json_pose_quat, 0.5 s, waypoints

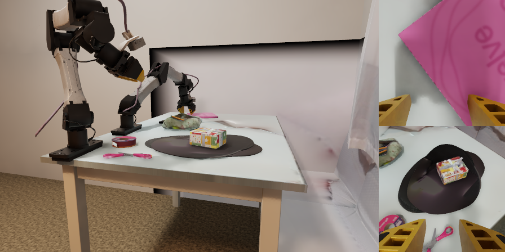R 229 -185 251, 53 61 -59, 75 -66 -1, 34. L 163 740 26, 9 34 -94, 96 -27 0, 59. Camera 551 -893 243, -22 96 -18, 98 22 0
{"right": {"position": [0.229, -0.185, 0.251], "rotation": [0.192, -0.813, -0.366, -0.410], "gripper": 0.034}, "left": {"position": [0.163, 0.740, 0.026], "rotation": [0.108, -0.785, -0.594, -0.141], "gripper": 0.059}}

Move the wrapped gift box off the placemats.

{"left": {"position": [0.206, 0.713, 0.081], "rotation": [0.116, -0.809, -0.553, -0.159], "gripper": 0.060}}
